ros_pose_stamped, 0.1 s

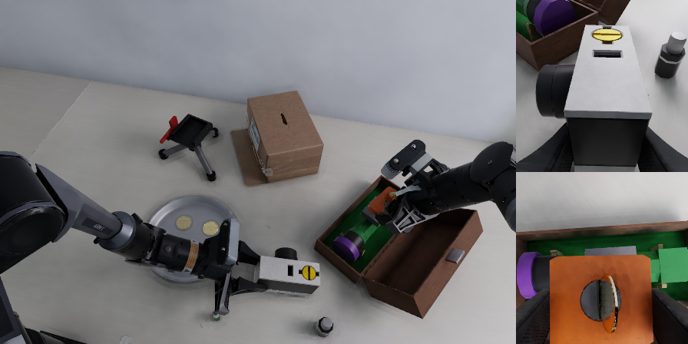R 386 -226 143, 24 35 -91, 83 -56 0, 66. L 234 -10 50, 18 -85 -49, -98 -21 0, 42. Camera 1 -67 688, 58 15 -80, 25 -97 0
right_pose: {position: {x: 0.3864, y: -0.2258, z: 0.1429}, orientation: {x: -0.863, y: -0.457, z: -0.191, w: 0.102}}
right_gripper: {position: 0.0661}
left_pose: {position: {x: 0.2341, y: -0.0101, z: 0.0496}, orientation: {x: 0.671, y: -0.543, z: 0.392, w: 0.318}}
left_gripper: {position: 0.0422}

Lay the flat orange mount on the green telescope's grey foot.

right_pose: {position: {x: 0.3904, y: -0.2301, z: 0.1398}, orientation: {x: -0.856, y: -0.471, z: -0.186, w: 0.107}}
right_gripper: {position: 0.0606}
left_pose: {position: {x: 0.2343, y: -0.0099, z: 0.0496}, orientation: {x: 0.671, y: -0.542, z: 0.392, w: 0.319}}
left_gripper: {position: 0.0000}
